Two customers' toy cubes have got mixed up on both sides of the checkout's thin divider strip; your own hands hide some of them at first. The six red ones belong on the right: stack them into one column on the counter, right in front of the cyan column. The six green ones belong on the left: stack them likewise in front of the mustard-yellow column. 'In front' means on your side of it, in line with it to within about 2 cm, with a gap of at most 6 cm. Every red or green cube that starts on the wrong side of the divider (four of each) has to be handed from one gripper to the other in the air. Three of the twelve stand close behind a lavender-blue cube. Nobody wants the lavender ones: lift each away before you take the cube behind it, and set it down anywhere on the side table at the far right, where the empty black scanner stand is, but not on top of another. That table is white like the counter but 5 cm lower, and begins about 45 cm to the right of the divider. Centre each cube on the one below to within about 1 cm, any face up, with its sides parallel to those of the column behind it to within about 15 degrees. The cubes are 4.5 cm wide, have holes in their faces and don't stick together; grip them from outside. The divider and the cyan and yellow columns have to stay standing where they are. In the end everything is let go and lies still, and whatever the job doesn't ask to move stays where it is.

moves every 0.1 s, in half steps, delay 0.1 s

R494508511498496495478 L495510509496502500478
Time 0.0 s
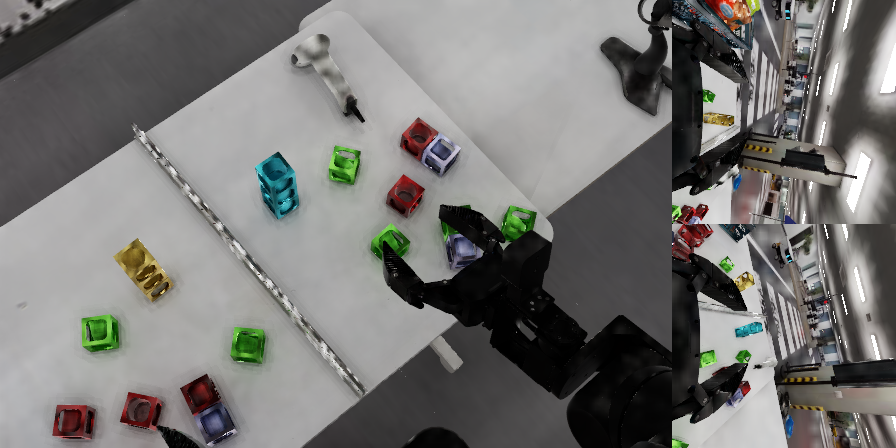C569 R524729341439529574579521558097e616694227 L441709270451500587587488549096e515694141

R490518522498490492478 L489522517492504498478
R485522540498484487481e539514596 L480530528488506498481e429528493
R483534548496480482490e542512620 L475536534485508499490e406534493
R480536555496478478500 L475540543484512500500
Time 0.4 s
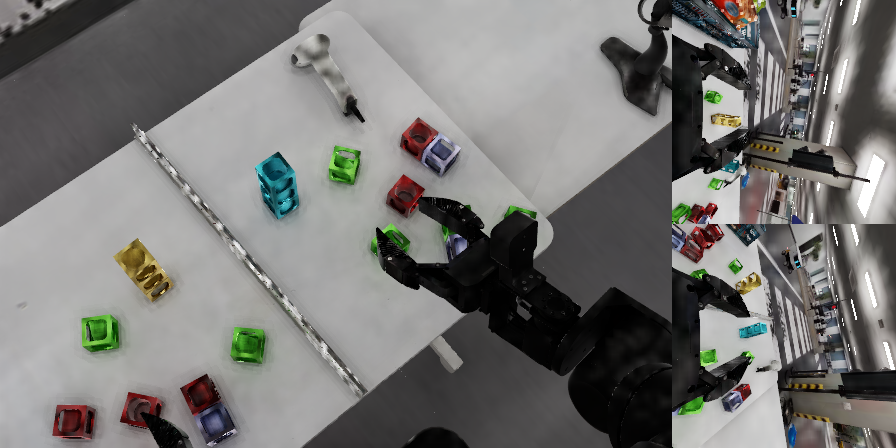C569 R521735346434537565574516565075e620696241 L438716275455509589588490546074e506698142

R478538558496478478500 L473546542483510498500
R476534562498476478500 L468546542480510499500e417532524
R479536561495476479500 L468544542480510499500e410528524
R478538558495478479500 L470544543482510499500
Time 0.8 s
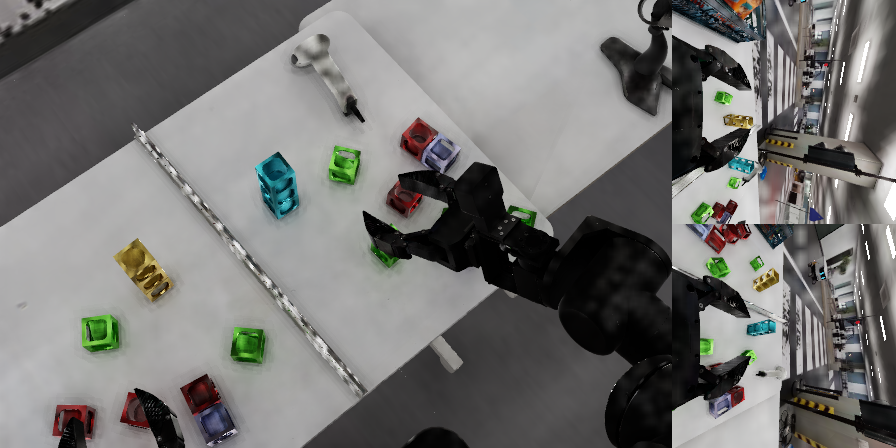C569 R517743356431549554565509576075e621699261 L433725282461521590591493541074e493704145

R476540557495478479500 L472546544481510497500
R474542557493476478500 L472548544481510497500
R476540557493476478500 L469544545483510498500
R478540558495476479500 L472548544481510497500e434516551
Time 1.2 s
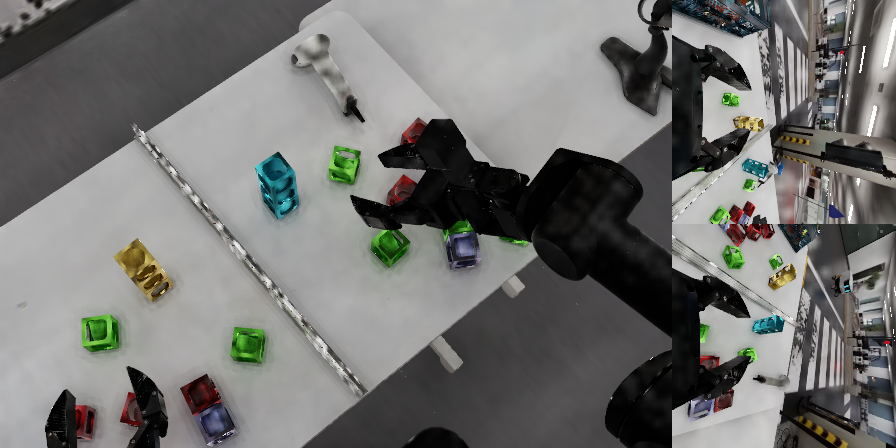C569 R512751366431561539552504585075e616697284 L427735291468534588593496535074e480709154

R477542556495478479500 L470548543480510499500e432512554
R480542555493478478500 L470548543480510499500
R479540552493478478500 L473548542481510497500
R482536550497482480500 L470548543481510497500
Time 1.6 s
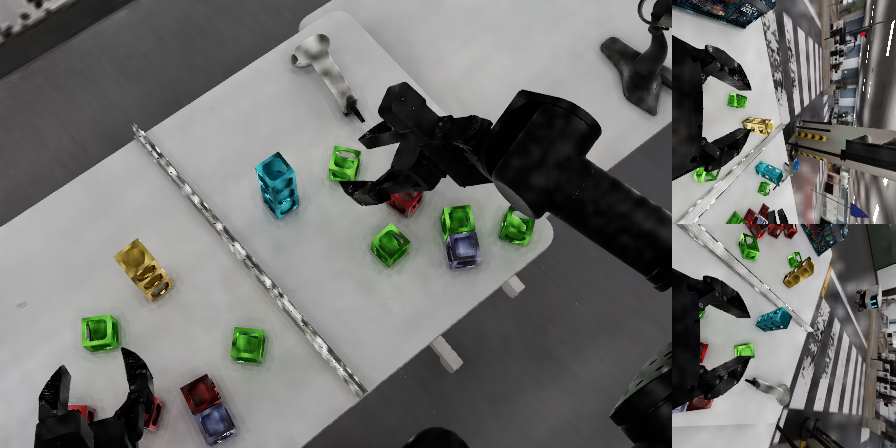C569 R507760376435572525537501593075e606693302 L422746299475547585596499529074e468711165

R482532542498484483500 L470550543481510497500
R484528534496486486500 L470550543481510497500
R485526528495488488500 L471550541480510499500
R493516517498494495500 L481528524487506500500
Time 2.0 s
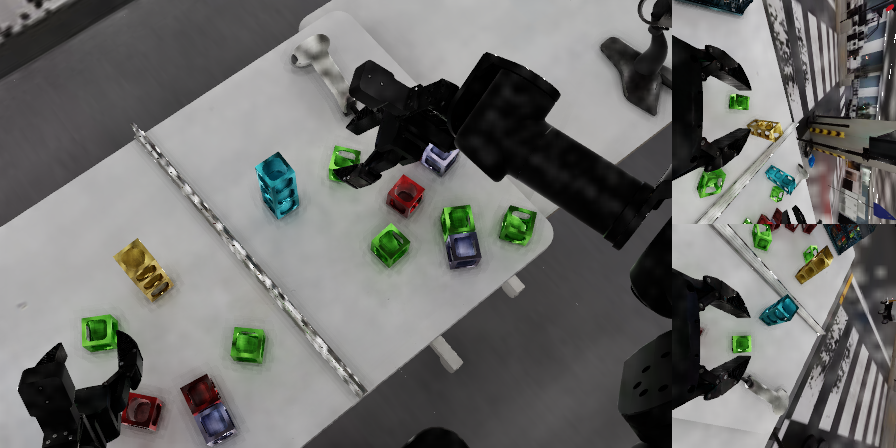C569 R504766384442580515526500597075e595689312 L417756307483559579598499522074e458711178

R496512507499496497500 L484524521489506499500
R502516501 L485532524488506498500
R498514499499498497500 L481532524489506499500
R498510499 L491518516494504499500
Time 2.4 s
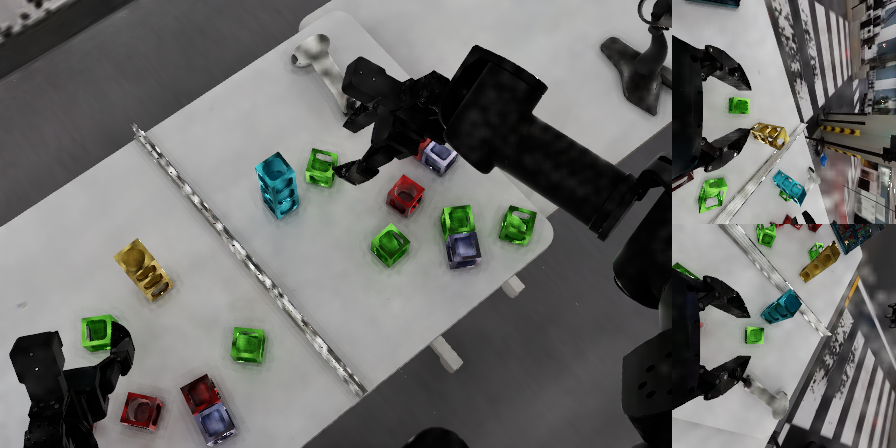C569 R504769386444582513523500597075e590689315 L413762312487565574598500518074e452709187

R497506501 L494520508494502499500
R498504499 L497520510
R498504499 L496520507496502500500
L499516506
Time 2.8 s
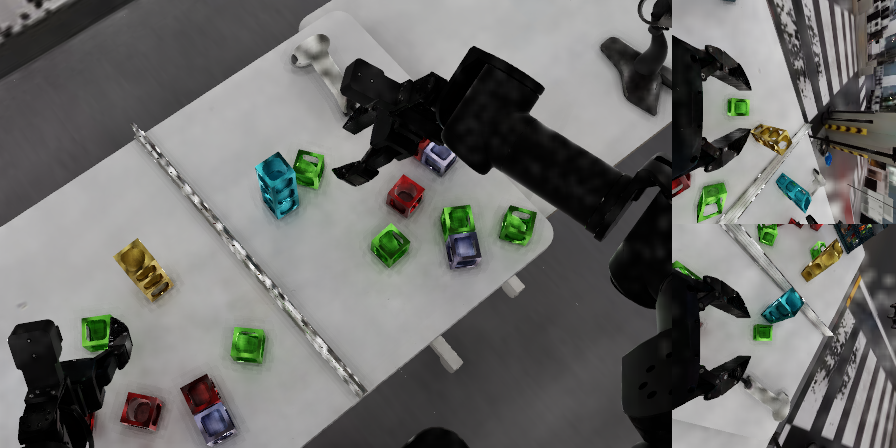C569 R504770386444582513523500597075e590689315 L412766314488568572599500516074e450708191

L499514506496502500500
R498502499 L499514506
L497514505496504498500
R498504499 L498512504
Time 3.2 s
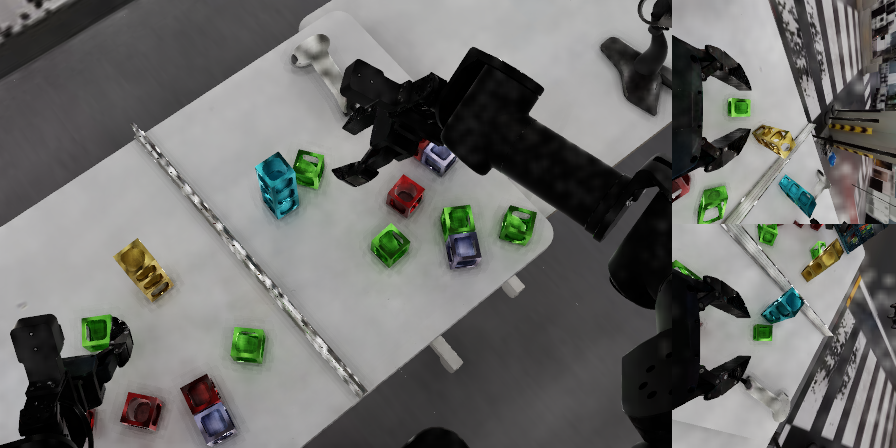C569 R504770386444582513523500597075e589689315 L411769315490570571599500515074e449707194

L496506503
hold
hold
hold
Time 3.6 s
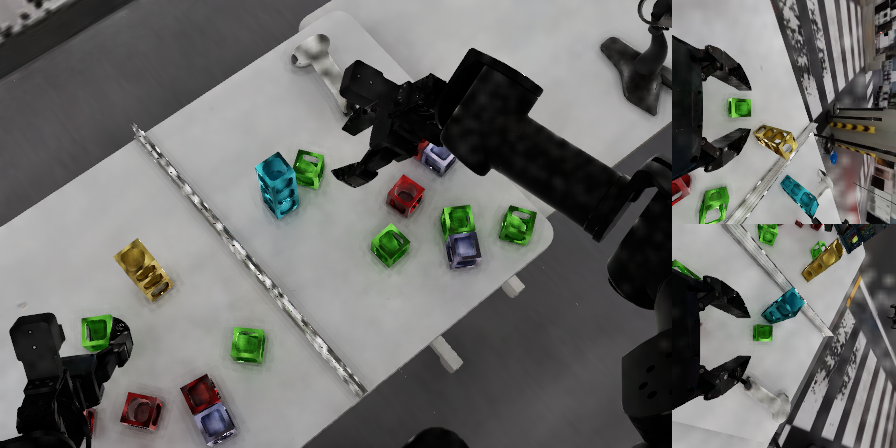C569 R504771386444582513523500597075e589689315 L411771315491571570599499514074e448707195

hold
R487500500501500503483 L498512504
R470500500502500508483 L496524507
R462498503503502511486 L496542507
R466500504503504511494 L495552509499500502500
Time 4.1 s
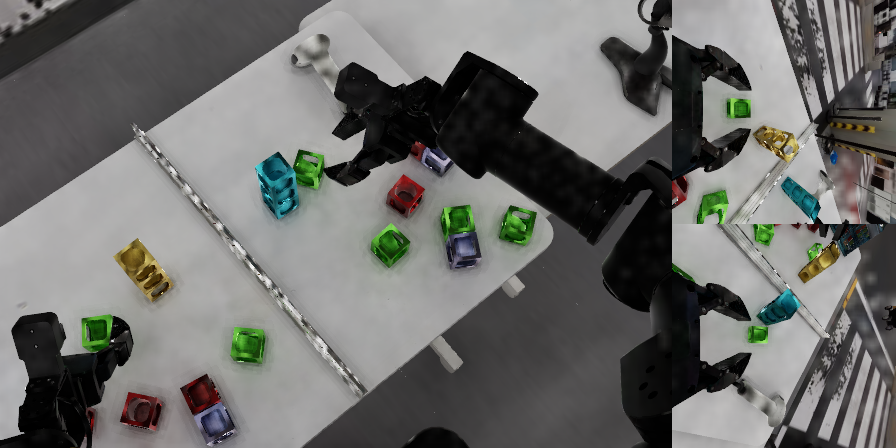C569 R500771385441580513522500597062e587690314 L410774316490570571599500514074e449707196

R469502504502504510500 L498560504
R470504502502502510500 L501562498
R473502504502502510500 L500550496498500499483
R477502506502504508500 L500536496498498499483
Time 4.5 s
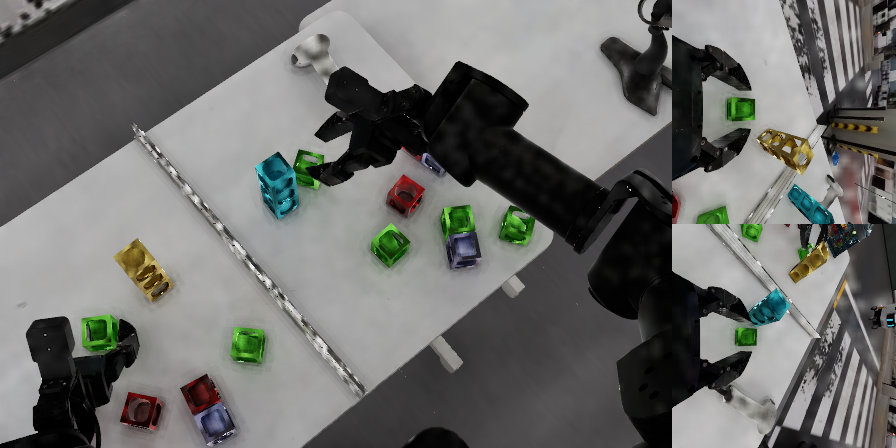C569 R493771385436575515523500597059e584692313 L410784317490570570599500514073e450707200

R483506507502504508500 L499518502500500500460
R485510503501502507500 L500510500500500500460e491494504
R496516503 L498504499500500500460e488494501
R501516503501502503500 L496502498499500502460
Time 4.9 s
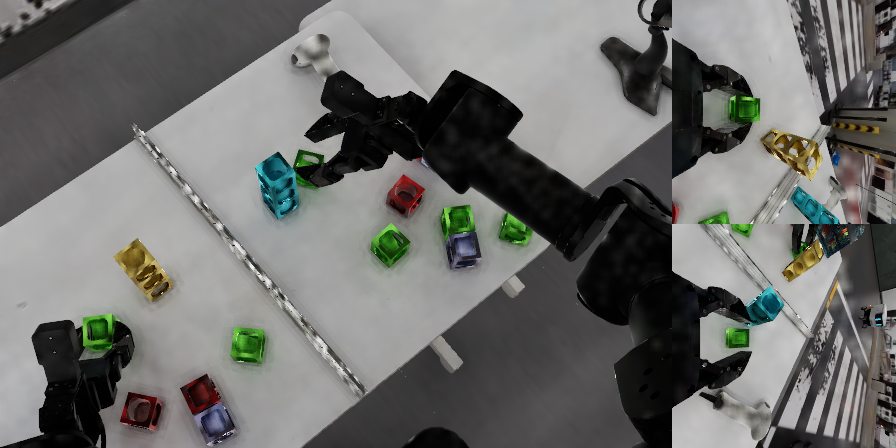C569 R489772386432572517525500597059e582694312 L410788317490570570599500514044e450706201

R501512503 L499488497497500501460
R504514500 L499476497498500499460
R504508502 L498456499502494501490
R504506502 L499448497502490501490
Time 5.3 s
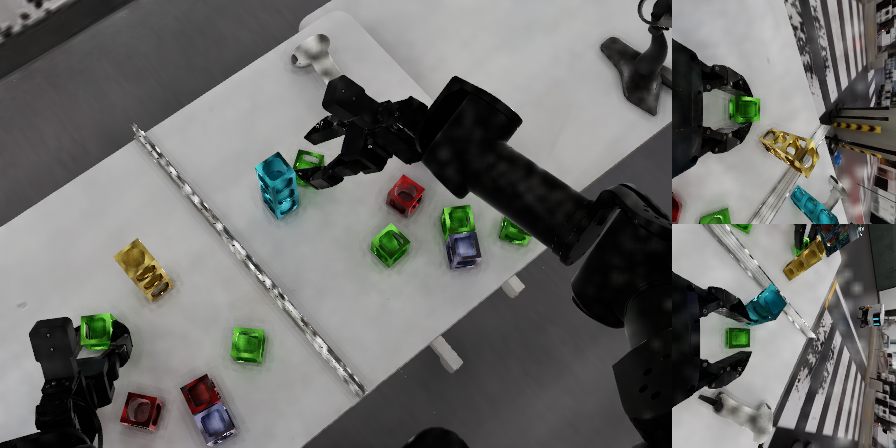C569 R489775386431571517525500597059e580695311 L410785317490571570599500514044e449706200

R502504501 L522452496500484500490
L538460493502476501490
L563480493504474497490
L566496488502474496490e555526482
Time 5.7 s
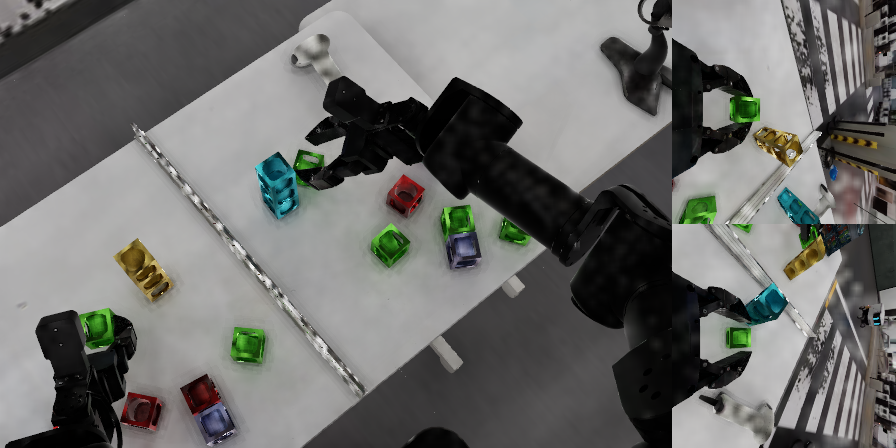C569 R489775386431571518525500597059e580695311 L415776316479571568596501528044e455709196

L566502492501476498490e553520490
L564502496500476500490
L571504507499476497490
L561506512499476497490
